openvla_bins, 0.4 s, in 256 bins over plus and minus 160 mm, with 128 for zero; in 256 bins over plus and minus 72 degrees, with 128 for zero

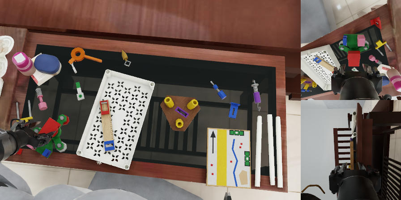R 260 324 1126, 6 -96 29, 0 29 96, 38. L -340 90 1092, 27 -15 95, -85 -50 16, 60. Camera 1193, 0 -29 -96

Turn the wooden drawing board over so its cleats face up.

128 128 128 128 128 128 72 128 128 128 128 128 128 176
